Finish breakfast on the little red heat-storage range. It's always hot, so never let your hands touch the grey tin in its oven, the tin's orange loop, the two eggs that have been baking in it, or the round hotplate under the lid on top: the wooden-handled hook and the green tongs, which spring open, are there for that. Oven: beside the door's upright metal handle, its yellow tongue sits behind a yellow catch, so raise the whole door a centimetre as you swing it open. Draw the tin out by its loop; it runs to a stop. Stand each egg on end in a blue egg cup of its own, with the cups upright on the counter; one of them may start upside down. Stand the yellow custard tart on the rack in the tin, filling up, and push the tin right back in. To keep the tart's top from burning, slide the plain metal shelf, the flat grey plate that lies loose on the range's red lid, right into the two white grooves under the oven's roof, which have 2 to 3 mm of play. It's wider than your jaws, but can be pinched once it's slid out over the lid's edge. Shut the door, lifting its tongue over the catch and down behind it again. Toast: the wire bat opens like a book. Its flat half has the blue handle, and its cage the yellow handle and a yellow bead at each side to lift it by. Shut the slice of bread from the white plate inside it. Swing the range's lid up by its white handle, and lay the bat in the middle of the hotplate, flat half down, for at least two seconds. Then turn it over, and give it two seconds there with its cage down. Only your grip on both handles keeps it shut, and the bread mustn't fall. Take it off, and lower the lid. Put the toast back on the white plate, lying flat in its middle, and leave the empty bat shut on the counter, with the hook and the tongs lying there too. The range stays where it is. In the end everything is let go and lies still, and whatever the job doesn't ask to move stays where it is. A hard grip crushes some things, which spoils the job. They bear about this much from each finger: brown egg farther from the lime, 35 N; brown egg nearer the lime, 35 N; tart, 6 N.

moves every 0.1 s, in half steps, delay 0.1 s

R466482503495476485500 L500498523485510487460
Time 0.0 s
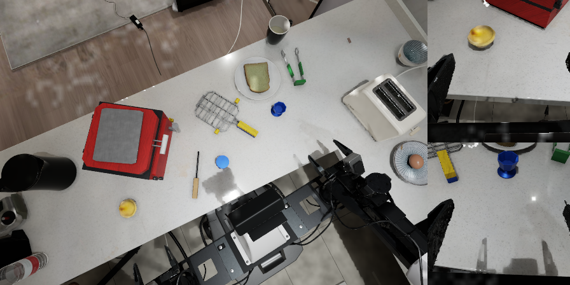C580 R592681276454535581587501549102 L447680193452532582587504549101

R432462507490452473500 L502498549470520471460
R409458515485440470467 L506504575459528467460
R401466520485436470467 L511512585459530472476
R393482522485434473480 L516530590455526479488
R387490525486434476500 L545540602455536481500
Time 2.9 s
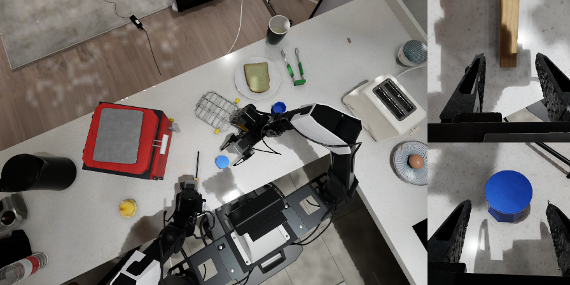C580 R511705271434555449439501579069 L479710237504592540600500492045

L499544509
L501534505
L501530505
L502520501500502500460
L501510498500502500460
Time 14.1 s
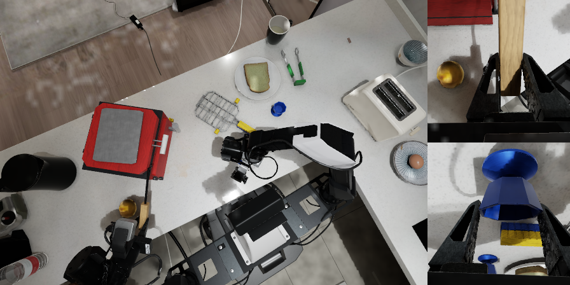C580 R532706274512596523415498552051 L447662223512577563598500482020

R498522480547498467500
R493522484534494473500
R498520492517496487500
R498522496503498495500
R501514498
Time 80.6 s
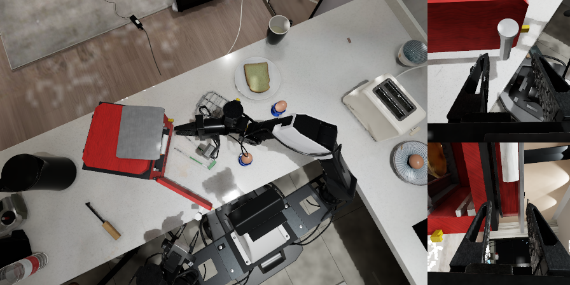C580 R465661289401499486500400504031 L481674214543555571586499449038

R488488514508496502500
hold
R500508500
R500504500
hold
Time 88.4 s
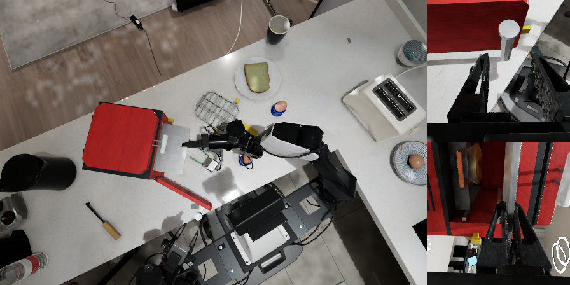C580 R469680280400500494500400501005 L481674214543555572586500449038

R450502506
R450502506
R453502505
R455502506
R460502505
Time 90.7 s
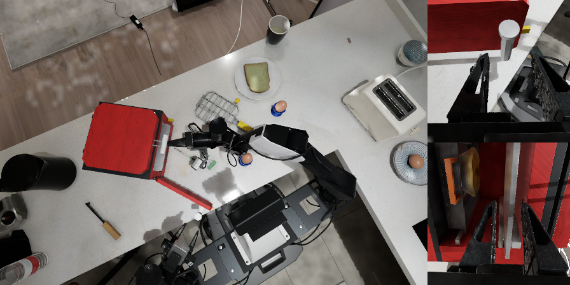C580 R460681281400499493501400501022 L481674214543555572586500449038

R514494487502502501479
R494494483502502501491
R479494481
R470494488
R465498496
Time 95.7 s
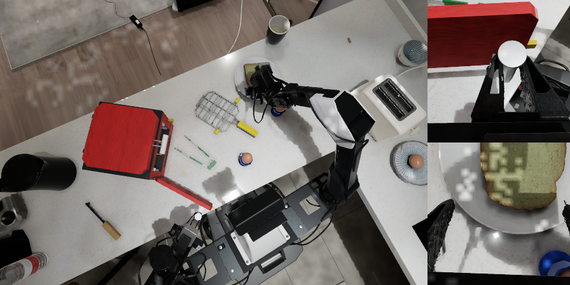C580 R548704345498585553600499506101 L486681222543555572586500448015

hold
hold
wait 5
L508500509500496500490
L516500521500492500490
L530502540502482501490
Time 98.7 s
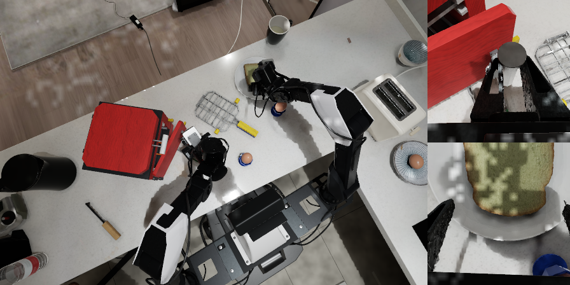C580 R548704346497585553600500506101 L474678292446550568579501561016

L479488516500488500490
L491488508
L500488504
L503490502
L503490502
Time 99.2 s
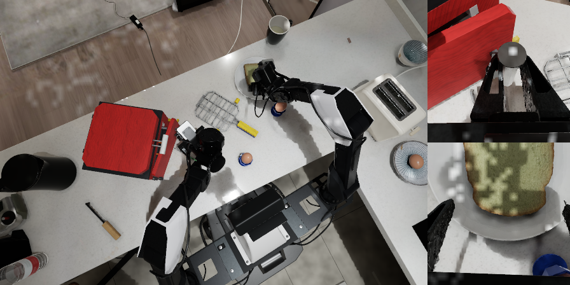C580 R548704346497585553600500506101 L470677294442550564574501567016

L503490502
L503490502
L502490501
L502492501
L502496501
hold
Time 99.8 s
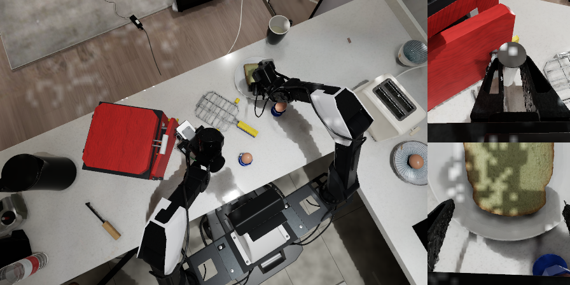C580 R548704346497585553600500506101 L470677294442550565575501566016

hold
L492498502502496501490
L485498505503492499490
L483498509501490498490
L481498510501488498490
L481498510502488501490
L482498508502488501490
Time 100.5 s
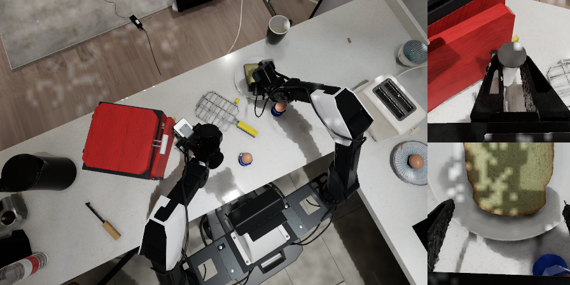C580 R548704346497585553600500506101 L467677295438550561571501571016

L482498508503488499490
L482498508503488499490
L490498506503492499490
L496498502
L499506502
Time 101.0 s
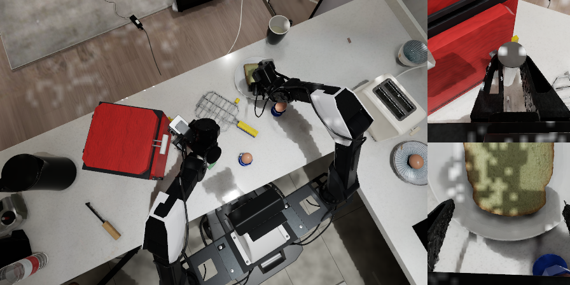C580 R548704346497585553600500506101 L464677297434550557566501575016

L499514502
L499520502
L501526503
L502518501501498498520
L502512501501498498520
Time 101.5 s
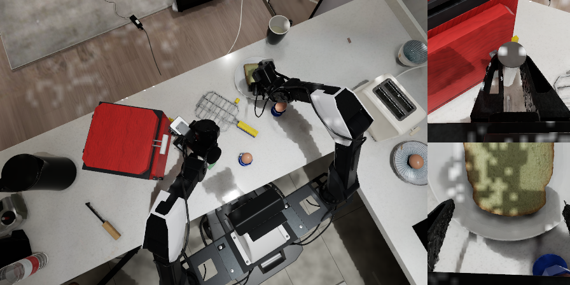C580 R548704346497585553600500506101 L464680297434549557566501575019

L502506501501498498516
L503510499
L504514498
L504516498
L502514497
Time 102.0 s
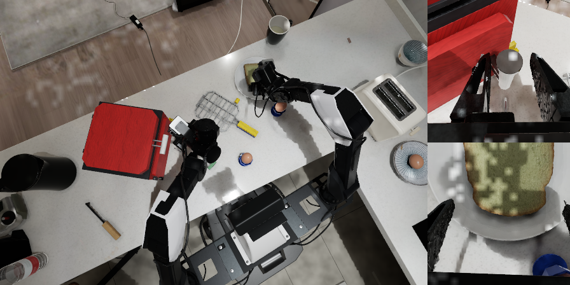C580 R548704346497585553600500506101 L464678297434549557565499576035

L501510498
L501504498
hold
hold
hold
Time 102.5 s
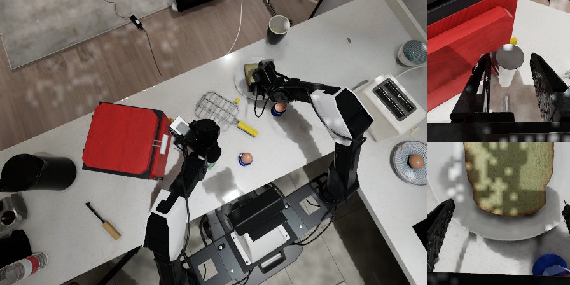C580 R548704346497585553600500506101 L464679297434549557565500576035

R500524507 L520486481
R503548515500496500500 L539474465499502502500
R506558517 L556478470486524508500
R511554513 L558490483477542512500
R506540513 L554512482470552515494
R503532515 L551522479470556520494
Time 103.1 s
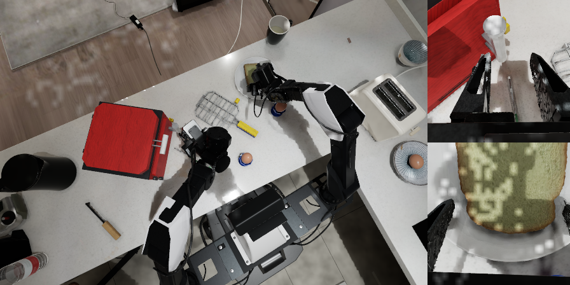C580 R548713349496585553600500509101 L475678291443553563580517557034

R501520510501500498474 L551536472473558524500
R502510504501500498474 L553548464476560526500
R501502503500500500485 L554568466479560529500
R502500501500500500495 L556580474481560529500
L560586495480560528500
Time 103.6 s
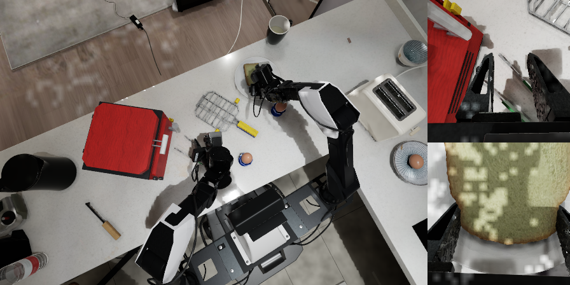C580 R548716350496585552600499509080 L487691285467556576589546504030

L562588512477560528500
R502502501500500500506 L563580538475558527500
L560572557473556526500
L533538542483530513500
L508512518496506502500
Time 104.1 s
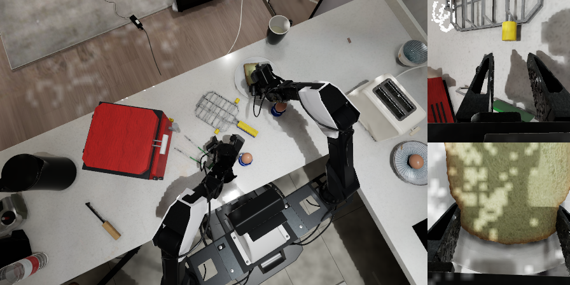C580 R548716350496585553600499509080 L502709292490568573567559454030

L499494506
L500494504
L498496503
L498496503
L499496502
L499496502
hold
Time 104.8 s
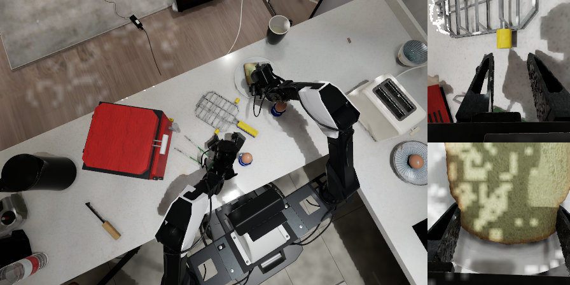C580 R548716351496585553600499509080 L502709292490568573567559455030

hold
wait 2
L497516521
L494530543
L492538542
L495536529
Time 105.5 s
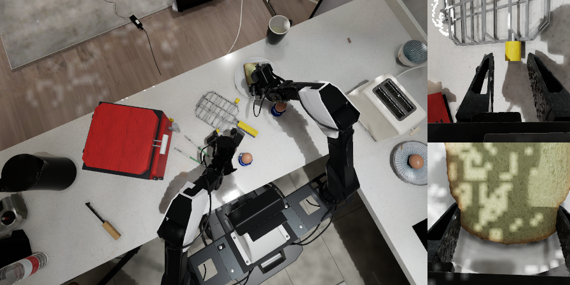C580 R548716351496585553600499509080 L501712299490567574568559456030

L501520514497502501482
L501510505498502499482
L501506498498502499489
L501502498500500500495
L501504498
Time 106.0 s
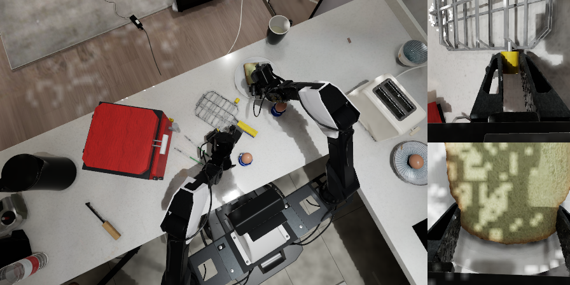C580 R548716351496585553600499509080 L501714300490567573567559455016

hold
L501502498500500500506
L500500500
L501490498
L503480499
L497456501
L494432506
L487414515
L478410522
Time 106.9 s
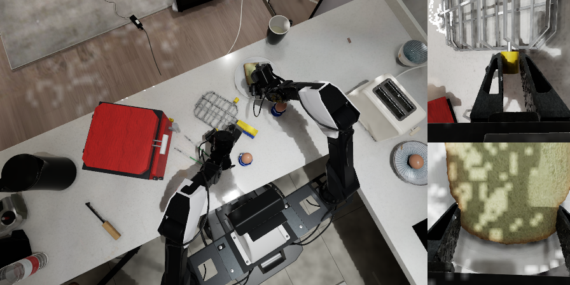C580 R548716351496585553600499509080 L499706300490569572566559453016

R500476500 L469418526
R498454499 L463424529
R465446468502474501500 L452432532
R432450438503450502500 L447436536
R410466404501438503500 L440444540
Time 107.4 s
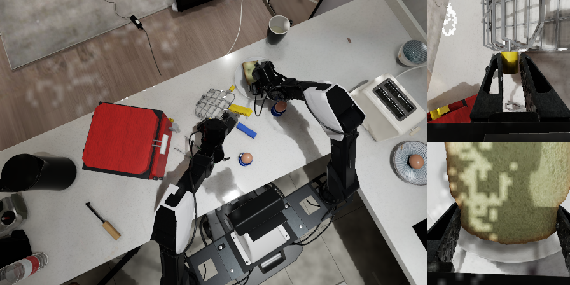C580 R543708346488585552597498525080 L491690307491568572566558453016

R408478395499438502500 L438452540
R403488396499440502500 L438466540
R398494400499440502500 L439476541
R388512418499434502500 L452486532
R383528435499432502500 L466494522
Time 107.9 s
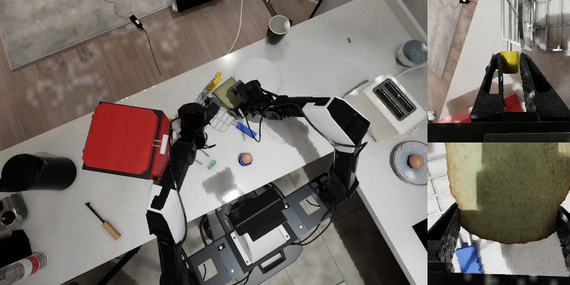C580 R519706323462585537569499572079 L478682316490567573567559455016

R427526467497462501500 L485498510
R471514486498488499500 L495500504
R498502496
R496496500
hold
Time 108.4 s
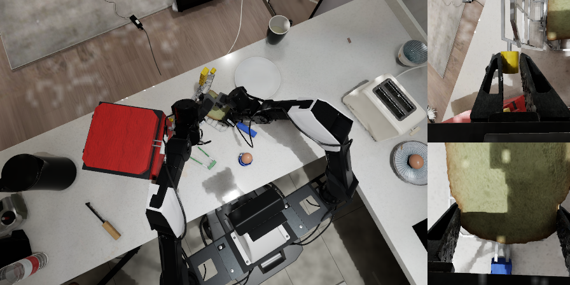C580 R510710319456585529556500583079 L476682317490567573567559455016

hold
hold
hold
R499514497
R500528496
R500534496
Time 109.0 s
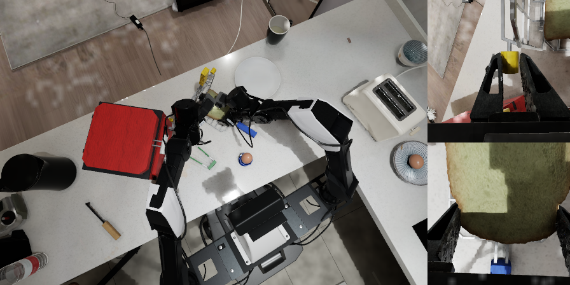C580 R509710319455584531556499583079 L476682317490567573567559455016

R504538493
R502532497
R504528498
R504520498498498499522
R504512498498498499522
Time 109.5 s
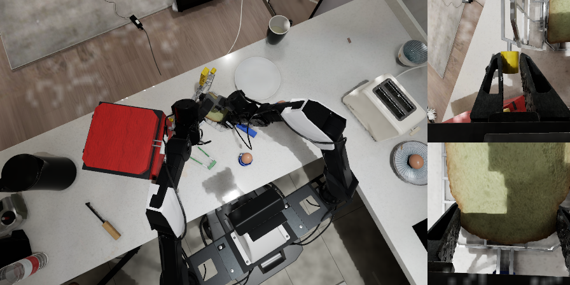C580 R509717318456585530555499583087 L476682317490567573567559455016

R503504502500500500514
R503504502
R504504500
R504506500
R504504500
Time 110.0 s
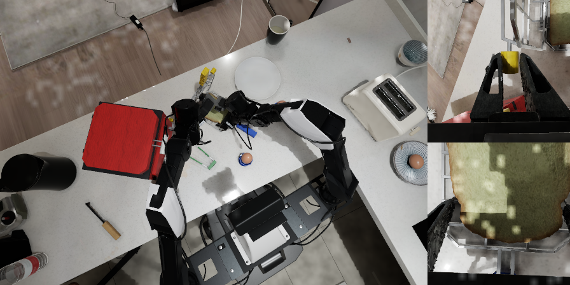C580 R509717318456585530555499584101 L476682317490567573567559455016

R516476493
R529450482
R540438474501498505500
R546446469506496510500
R562470457508492514465
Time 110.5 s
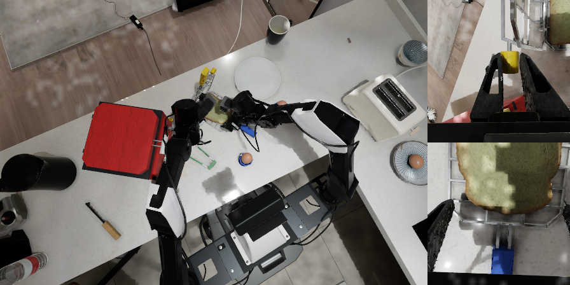C580 R516709314454583530554500584101 L476682317490567573567559455016

R576486451509490517465
R590494448506494517478
R595494446505500519500
R600492438508510514500
R602492430511518509500
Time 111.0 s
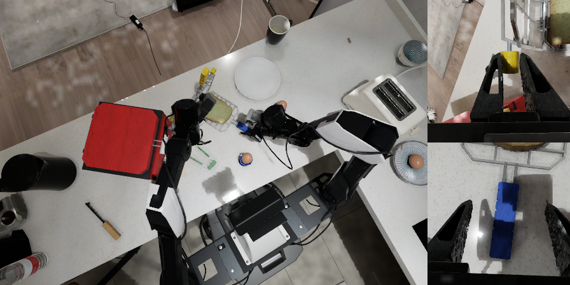C580 R536707302441573534552501585067 L476682317490567573567559455016

R563494451507510504500
R521496475
R498494499
R497496501
R497496501
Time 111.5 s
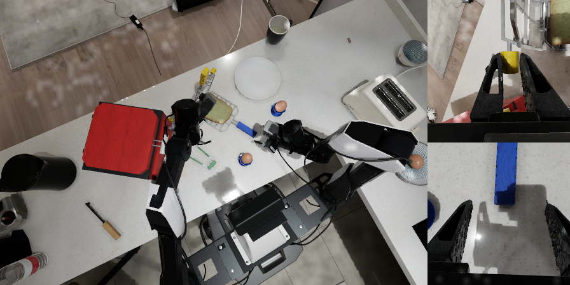C580 R544707295443572539556500583067 L476682317490567573567559455016

R496496500
hold
hold
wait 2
L508500493
L516500488
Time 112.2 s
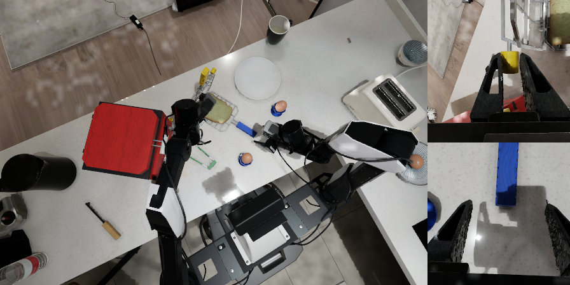C580 R544707295442572539555500583067 L476682317490567573567559455016

L538506473
L559514462
L571528456
L570536455
L563546458
